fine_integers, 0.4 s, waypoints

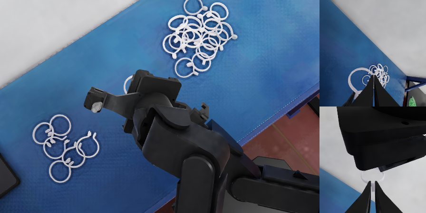R 504 31 166, 91 26 31, 8 -86 50, 6. L 537 35 201, 75 -20 -63, 36 -67 65, 1. Base. Camera 328 142 885, 21 -15 -97, -59 -80 0
50354,3136,16640,15795,7009,23573,580,53670,3460,20072,22998,8616,9568,69,0,0,0

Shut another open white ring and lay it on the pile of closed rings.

50360,2829,16325,15868,7117,23458,0,53495,3269,19985,23051,8603,9403,0,0,0,2
